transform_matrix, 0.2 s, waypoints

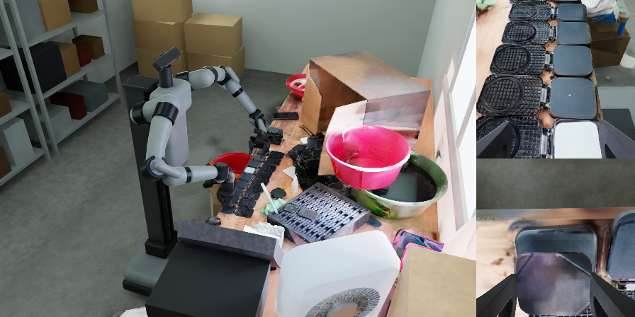R 299 -112 40, -1 0 -100, 0 100 0, 46. L 323 227 89, 0 -89 -45, -100 0 0, 57. Camera 829 -1456 1272, -28 78 -56, 94 34 0
right matrix: -1.000 0.003 -0.010 0.299 0.003 1.000 0.002 -0.112 0.010 0.002 -1.000 0.040; gripper: 0.046
left matrix: 0.000 -1.000 -0.004 0.323 -0.450 0.003 -0.893 0.227 0.893 0.002 -0.450 0.089; gripper: 0.057

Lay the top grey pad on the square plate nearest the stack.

right matrix: -1.000 0.005 -0.006 0.300 0.005 1.000 0.004 -0.110 0.006 0.004 -1.000 0.033; gripper: 0.042
left matrix: 0.000 -1.000 -0.003 0.323 -0.450 0.003 -0.893 0.227 0.893 0.001 -0.450 0.089; gripper: 0.058
